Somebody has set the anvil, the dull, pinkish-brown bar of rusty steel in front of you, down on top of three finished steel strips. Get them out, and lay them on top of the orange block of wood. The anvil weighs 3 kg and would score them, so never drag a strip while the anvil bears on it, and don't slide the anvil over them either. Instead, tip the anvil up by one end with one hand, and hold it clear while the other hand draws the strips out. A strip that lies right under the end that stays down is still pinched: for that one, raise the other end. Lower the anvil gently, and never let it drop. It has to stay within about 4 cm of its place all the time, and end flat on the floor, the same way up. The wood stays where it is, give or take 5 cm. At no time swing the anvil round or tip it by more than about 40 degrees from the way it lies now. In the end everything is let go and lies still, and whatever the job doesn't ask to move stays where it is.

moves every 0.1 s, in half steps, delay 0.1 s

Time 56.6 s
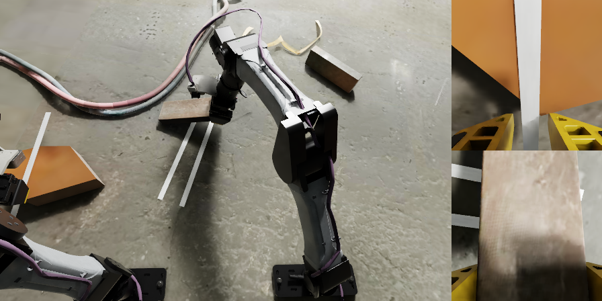C564 R495660360475597508509495599071 L375662291501600500600499503027

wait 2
L506474502
L514450505
L539450516500504500500
L567458525500506500500
L591468532498510500500
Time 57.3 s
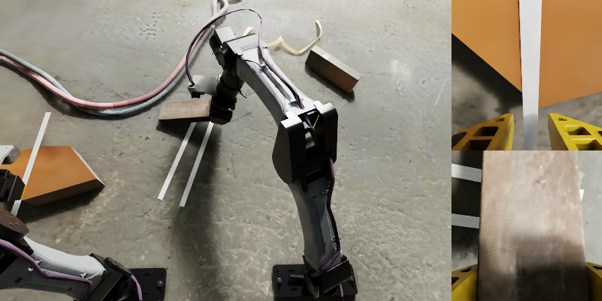C564 R495660360475597508509495599071 L377657294500600500600500502027

L573478517
L574490511498504498506
L576498511498502498506
L589498518498506498500
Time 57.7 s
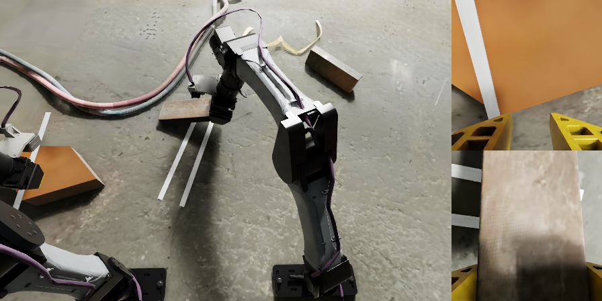C564 R495660360475597508509495599071 L388654298501600500600499497032

L571496519
L569494519500504502500
L573496517500504500500
L585498522498504500500
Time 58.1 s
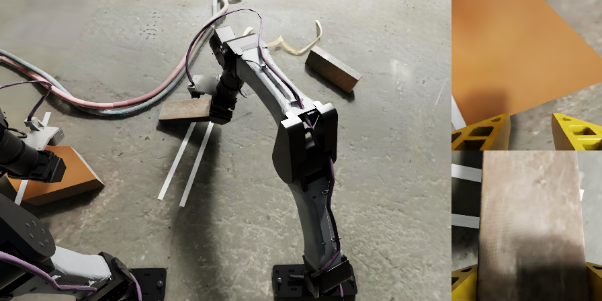C564 R495660360475597508509495599071 L400654304501600499600499492032

L569496515500504502500
L567498513500502502507
L569500513500502502507
L579500522500504502500
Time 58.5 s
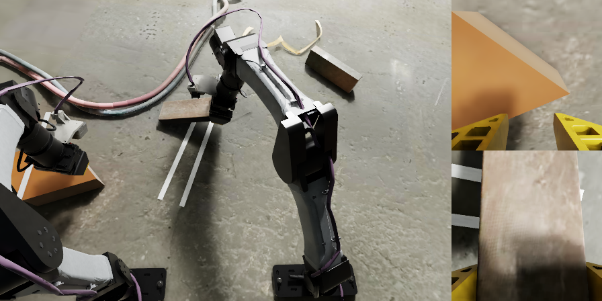C564 R495660360475597508509495599071 L411654308501600499599499488039

L565500517
L561504515500502502500
L565510517500504502500
L575514523500506502500
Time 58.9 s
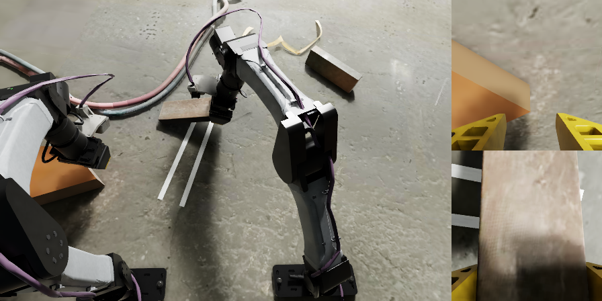C564 R495660360475597508509495599071 L422654313501600499599499483039

L561516519
L555526519500502502500
L557534523500502502500
L569540527498504502500
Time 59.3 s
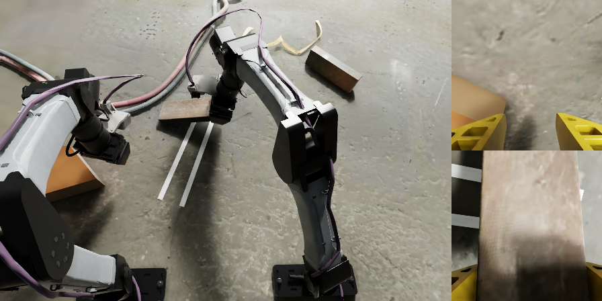C564 R495660360475597508509495599071 L433656317501600500598499479039

L557536521
L555536521500504502500
L557534527502504502500
L567538531502506502500
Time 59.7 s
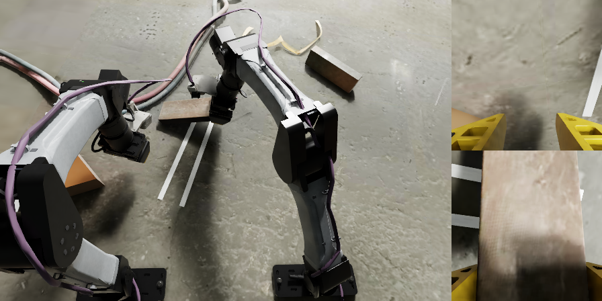C564 R495660360475597508509495599071 L443660321501600498597499474039

L555532525
L555530525
L559526525506498500500
L557526523506498500500
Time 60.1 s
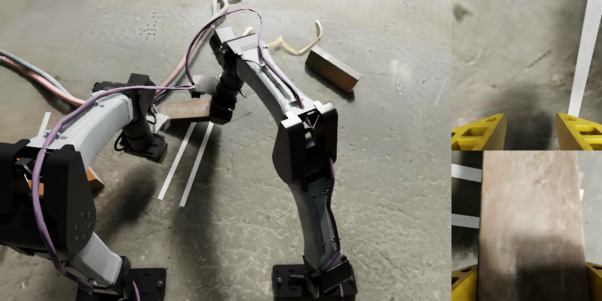C564 R495660360475597508509495599071 L453666323500600497596499471039

L561530513
L552530504506498500500
L542526500506496500500
L530534493
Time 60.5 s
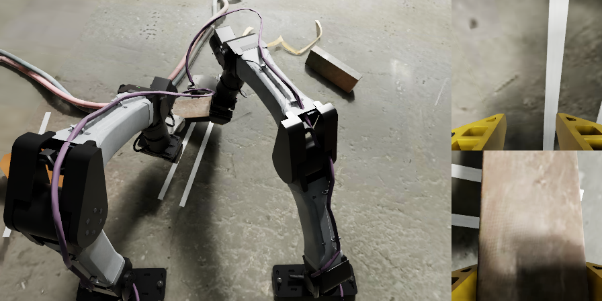C564 R495660360475597508509495599071 L462669325501600499595499470039

L521540487
L515542487
L513538489
L508532492
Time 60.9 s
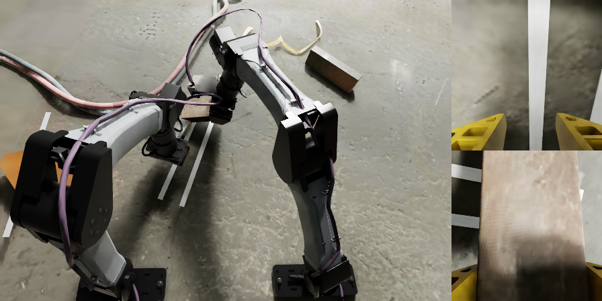C564 R495660360475597508509495599071 L465674324501600499596499472039

L504530494
L500530492
L500532490
L500532490
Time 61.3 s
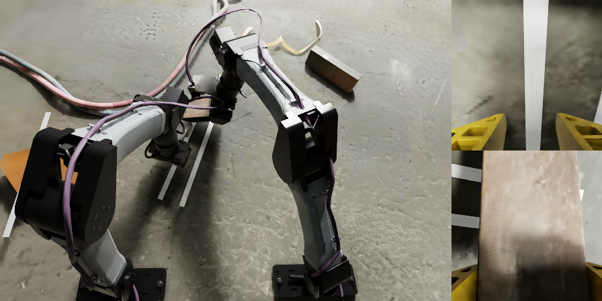C564 R495660360475597508509495599071 L465676324501600500596499472039

L500526490
L500520490
L500514490
L500512490
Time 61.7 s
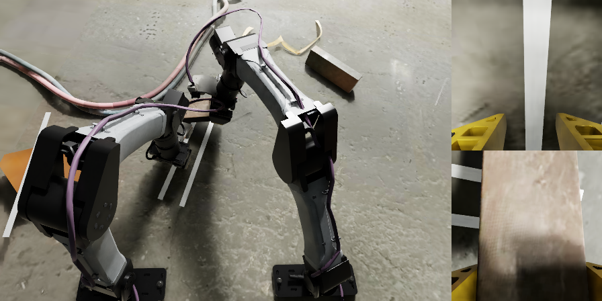C564 R495660360475597508509495599071 L465678324501600500596499472039

L501514488
L499512488
L498510490
L498510490
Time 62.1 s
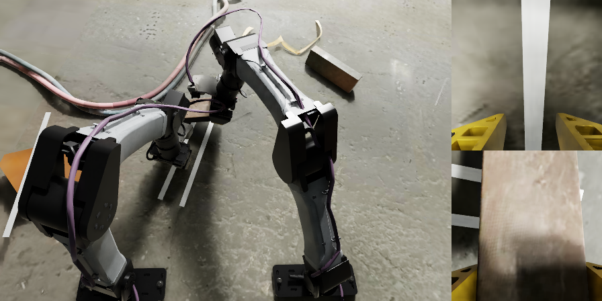C564 R495660360475597508509495599071 L466678324500600500596500472039

L499510488
L499510488
L498510490
L498510490
L498510490
L498508490496502502462
L498508490496502502462
L498508490496502502483
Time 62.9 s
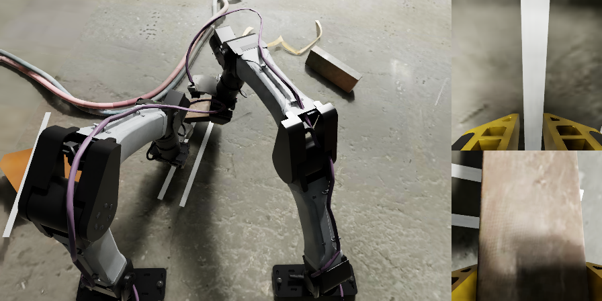C564 R495660360475597508509495599071 L466678324500600501596500472014

L496506490496500502487
L496506490496500502488
L496506490496500502488
L496490490
L497476488496502502490
L489474475496506502490
L480472465496508502490
L465472440496512502490
L451472424498514502490
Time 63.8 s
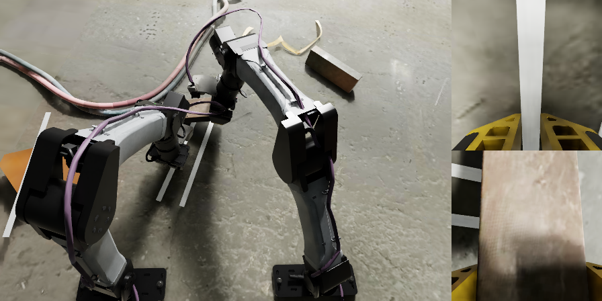C564 R495660360475597508509495599071 L465678320500600499595500469014

L453472434500514500490
L451472442502512500490
L452474446506514500490
L451476444506514498490
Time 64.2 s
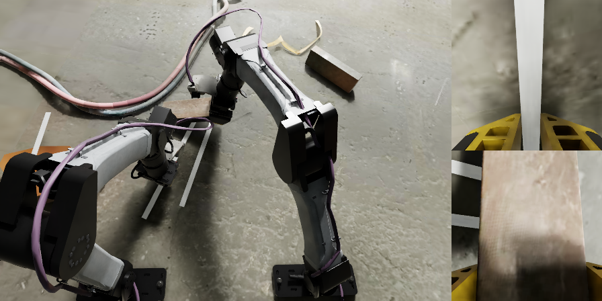C564 R495660360475597508509495599071 L457677307499600496594499465014

L449476442508512498490
L448476446508512498490
L450476446508512498490
L438454451508510500490
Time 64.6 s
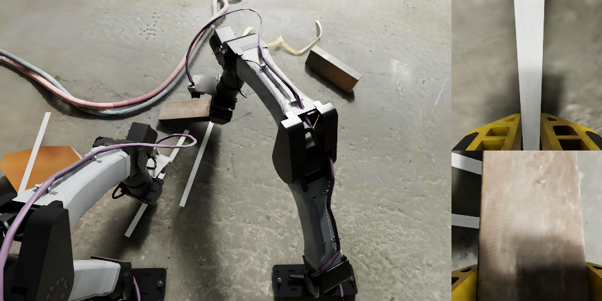C564 R495660360475597508509495599071 L449676296500600496592499462014

L424432456506506500490
L415406476506498500490
L414392488504492500490
L410388508502486502490
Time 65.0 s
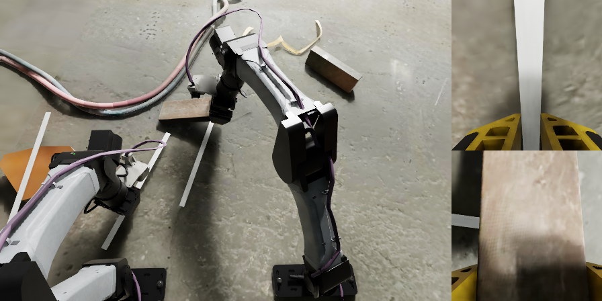C564 R495660360475597508509495599071 L436667290501600497595499468014

L401394516504482502490
L401422510502482502490
L408448502498486500490
L414464502498488500490
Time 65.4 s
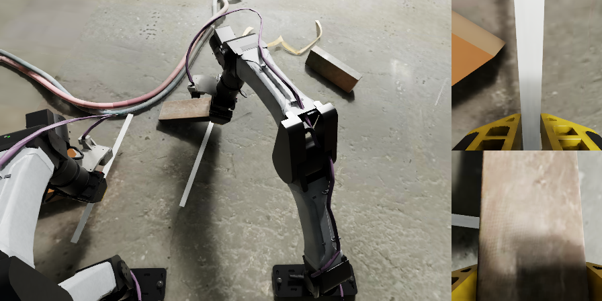C564 R495660360475597508509495599071 L420656293501600499598499482014

L412470508500488502490
L407472516504486504490
L405474518506486504490
L431474515506492504490
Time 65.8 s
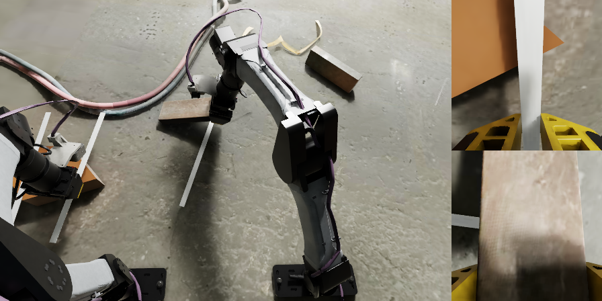C564 R495660360475597508509495599071 L407656294503600496600497493014

L429476515506492506490
L421478516508492506490
L409480518508488506490
L429478513506492506490
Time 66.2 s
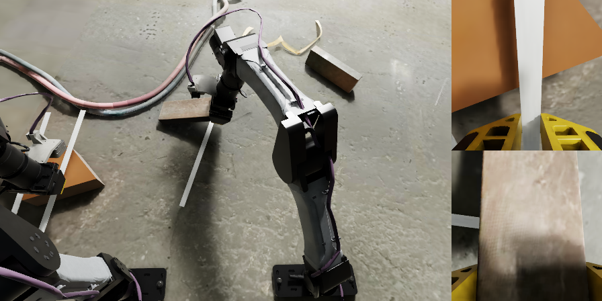C564 R495660360475597508509495599071 L396656295504600496600496500014

L443486515508498508490
L449490514508500508490
L447494514508500508490
L445492514508498508490
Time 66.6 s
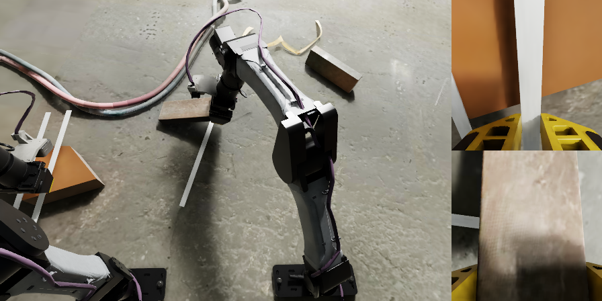C564 R495660360475597508509495599071 L391659296504600496600496503014

L453486514508500508490
L463486514508500508490
L471488513508502508490
L475492511508502508490
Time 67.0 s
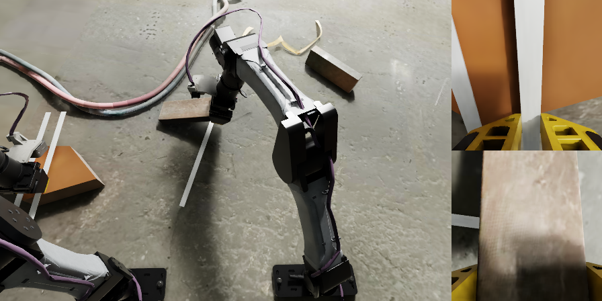C564 R495660360475597508509495599071 L387661297504600496600496503014

L480496507506502508490
L482500505506500506490
L486504501504500504490
L486500501
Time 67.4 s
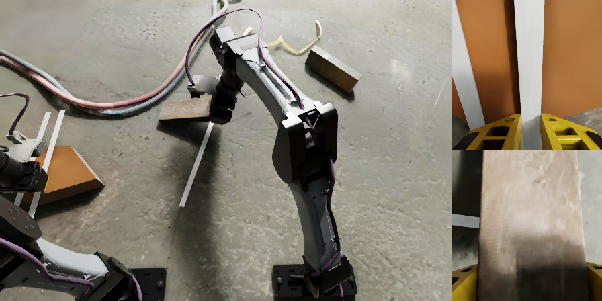C564 R495660360475597508509495599071 L386662298503600498600497503014

L486494501
L486490501504500504490
L488490499
L488490499
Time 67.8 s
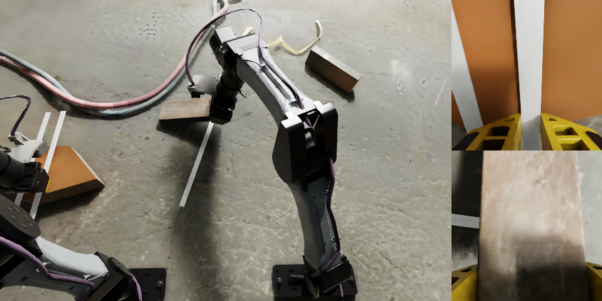C564 R495660360475597508509495599071 L386663298502600498600498503014

L490490500
L492490502
L494490502
L496490504
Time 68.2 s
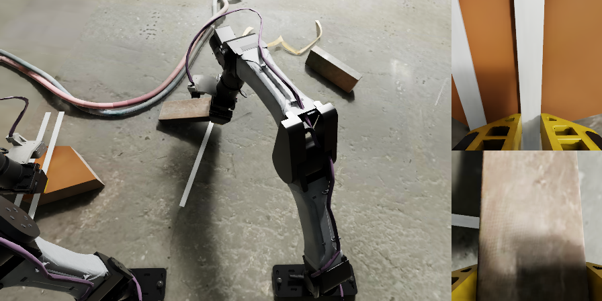C564 R495660360475597508509495599071 L385663297502600498600498503014

L496490504
L496490504
L496490504
L496490504
L498492502
